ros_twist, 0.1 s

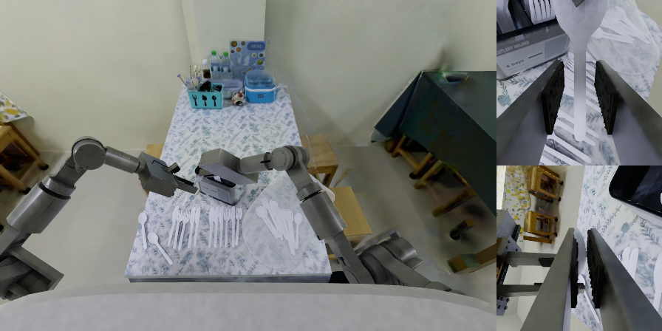R 558 150 229, 34 73 -60, 15 -67 -73, 6. L 523 191 197, 15 -67 -73, -81 -50 30, 24. Base. Head 0 49. Camera 61 2 842, 66 0 -75, 0 -100 0

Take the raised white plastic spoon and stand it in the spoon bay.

right_twist: {linear: {x: 0.023, y: -0.009, z: 0.099}, angular: {x: -0.25, y: -0.40, z: 0.21}}
right_gripper: {position: 0.003}
left_twist: {linear: {x: -0.008, y: 0.081, z: 0.090}, angular: {x: 0.00, y: 0.00, z: 0.00}}
left_gripper: {position: 0.024}
cmd_vel: {linear: {x: 0.000, y: 0.000}, angular: {z: 0.00}}
head: {pan: 0.00, tilt: 0.00}
